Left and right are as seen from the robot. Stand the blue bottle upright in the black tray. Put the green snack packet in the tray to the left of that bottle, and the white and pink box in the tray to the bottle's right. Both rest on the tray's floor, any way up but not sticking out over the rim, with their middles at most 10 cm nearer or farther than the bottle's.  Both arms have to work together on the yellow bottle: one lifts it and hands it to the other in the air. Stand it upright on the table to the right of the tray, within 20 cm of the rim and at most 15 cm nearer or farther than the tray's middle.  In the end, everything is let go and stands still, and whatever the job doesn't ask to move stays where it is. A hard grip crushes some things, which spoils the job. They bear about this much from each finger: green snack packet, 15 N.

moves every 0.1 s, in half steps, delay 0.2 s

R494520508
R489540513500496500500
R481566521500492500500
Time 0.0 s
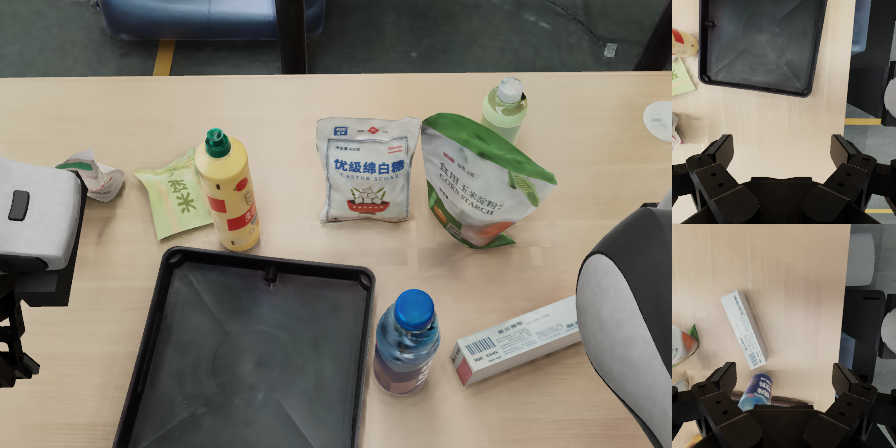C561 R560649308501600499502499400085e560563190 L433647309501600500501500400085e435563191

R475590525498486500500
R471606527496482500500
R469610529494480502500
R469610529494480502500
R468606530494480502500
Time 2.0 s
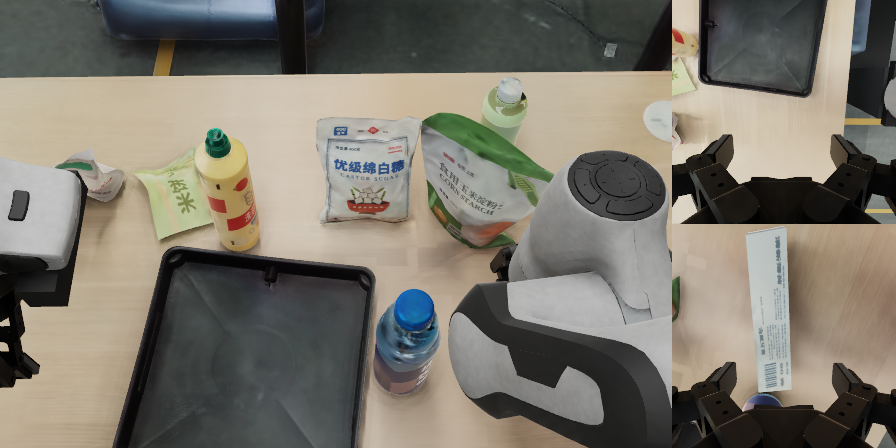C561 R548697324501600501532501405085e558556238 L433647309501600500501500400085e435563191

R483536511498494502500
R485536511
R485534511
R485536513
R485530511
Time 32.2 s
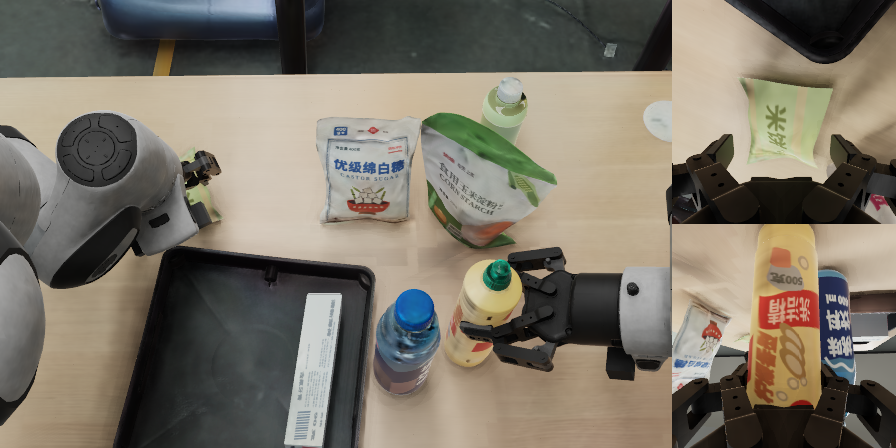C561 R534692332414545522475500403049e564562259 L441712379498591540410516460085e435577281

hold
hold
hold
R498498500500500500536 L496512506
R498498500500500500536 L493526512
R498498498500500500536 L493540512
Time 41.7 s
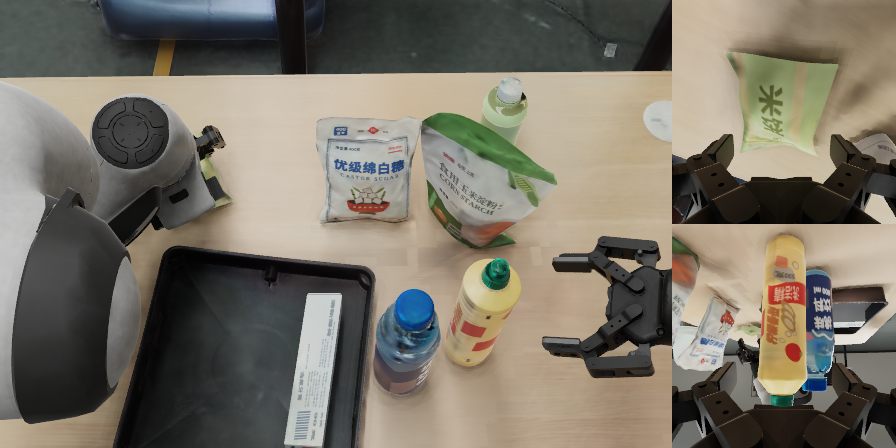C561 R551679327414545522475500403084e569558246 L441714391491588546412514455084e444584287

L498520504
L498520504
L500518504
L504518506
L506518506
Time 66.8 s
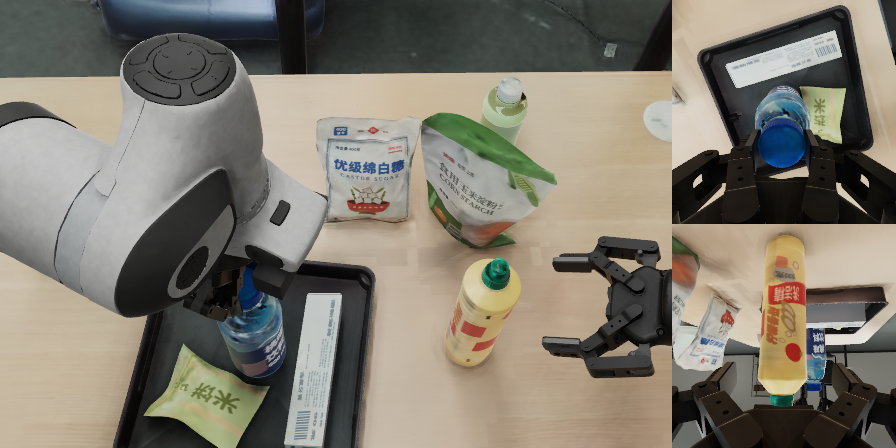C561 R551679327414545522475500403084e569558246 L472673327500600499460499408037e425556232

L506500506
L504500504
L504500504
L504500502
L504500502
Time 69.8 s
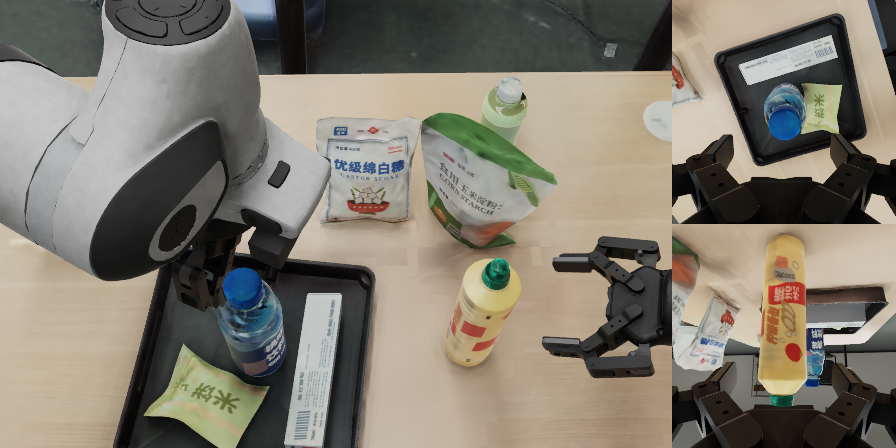C561 R551679327414545522475500403084e569558246 L473659329500600500459500409085e421556228

L502508498
L502506498
L502504500
L502502502
L504500504
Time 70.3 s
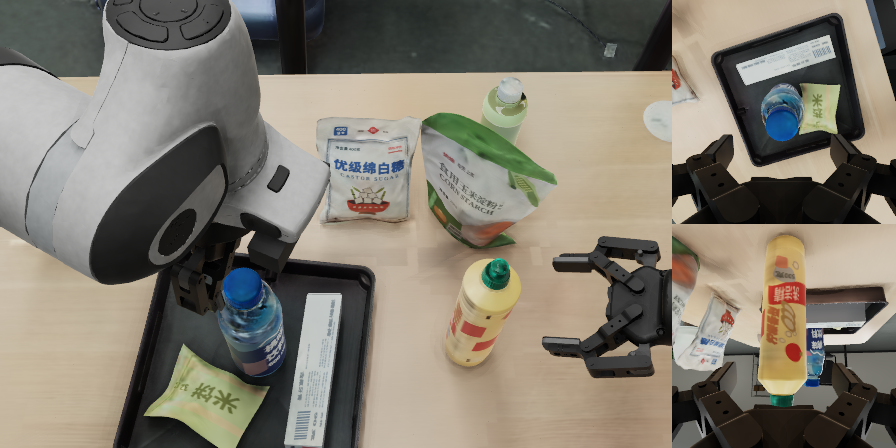C561 R551679327414545522475500403084e569558246 L473660328500600500459500409085e420556228

L504500504
L504500504
L502500504
L502500504
hold
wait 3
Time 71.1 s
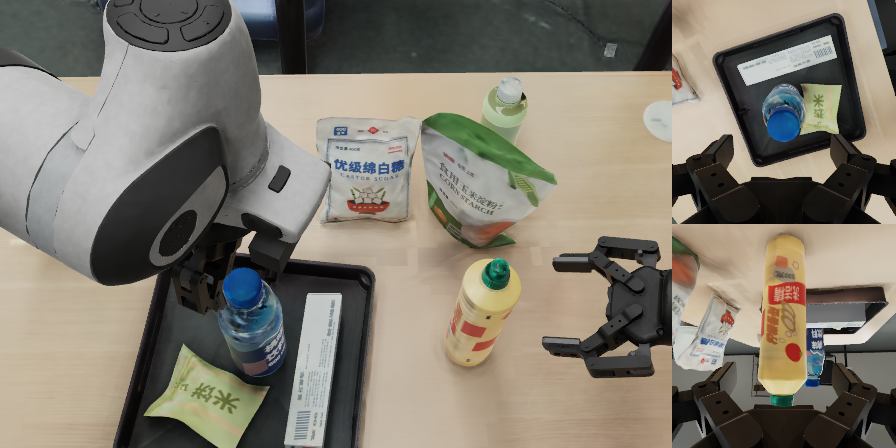C561 R551679327414545522475500403084e569558246 L473660329500600500459500409085e420556228

hold
hold
hold
hold
hold
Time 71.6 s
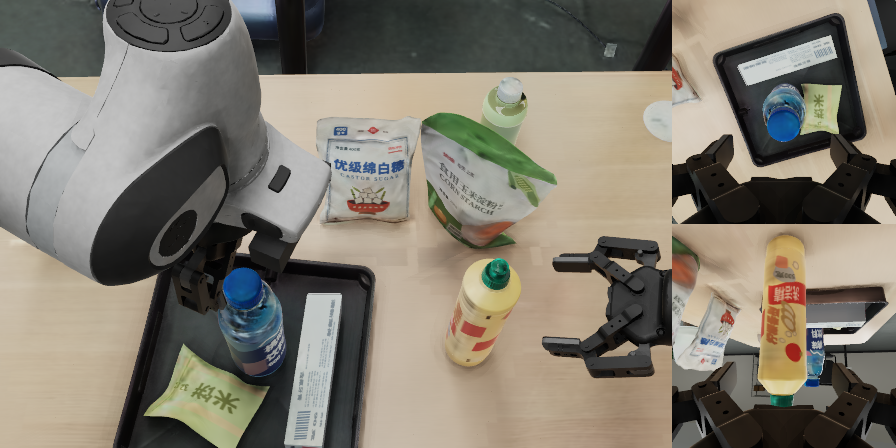C561 R551679327414545522475500403084e569558246 L473660329500600500459500409085e420556228

hold
hold
hold
hold
hold
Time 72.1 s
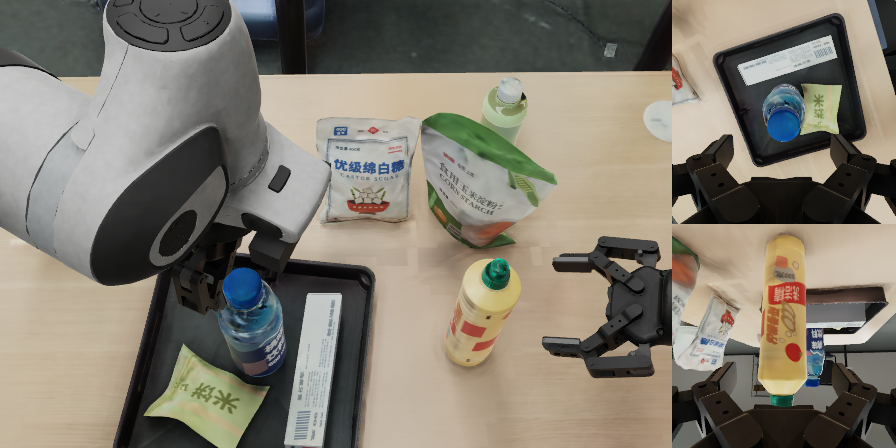C561 R551679327414545522475500403084e569558246 L473660329500600500459500409085e420556228

done
